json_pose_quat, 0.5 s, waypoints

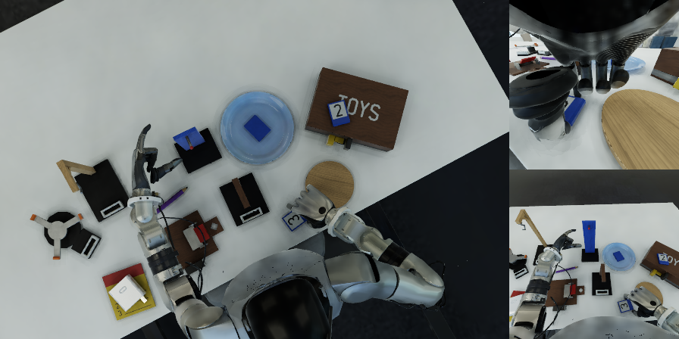R 123 -123 12, -10 23 -97, -91 -42 -1, 40, tips -8 -64 138, -8 -118 135, 5 -76 88, 19 -80 86, 30 -85 75. L 385 106 96, 26 -95 -19, 96 27 -3, 85, tips -13 48 137, -14 151 127, 7 79 84, 22 81 85, 36 82 77. Camera 183 -22 1339, 6 -3 -100, -40 -92 0
{"right": {"position": [0.123, -0.123, 0.012], "rotation": [0.071, -0.836, 0.534, 0.104], "gripper": 0.040, "thumb": [-0.008, -0.064, 0.138], "index": [-0.008, -0.118, 0.135], "middle": [0.005, -0.076, 0.088], "ring": [0.019, -0.080, 0.086], "little": [0.030, -0.085, 0.075]}, "left": {"position": [0.385, 0.106, 0.096], "rotation": [0.498, 0.458, 0.622, -0.395], "gripper": 0.085, "thumb": [-0.013, 0.048, 0.137], "index": [-0.014, 0.151, 0.127], "middle": [0.007, 0.079, 0.084], "ring": [0.022, 0.081, 0.085], "little": [0.036, 0.082, 0.077]}}

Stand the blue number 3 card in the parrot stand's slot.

{"right": {"position": [0.123, -0.123, 0.057], "rotation": [0.073, -0.836, 0.533, 0.104], "gripper": 0.000}, "left": {"position": [0.385, 0.106, 0.097]}}
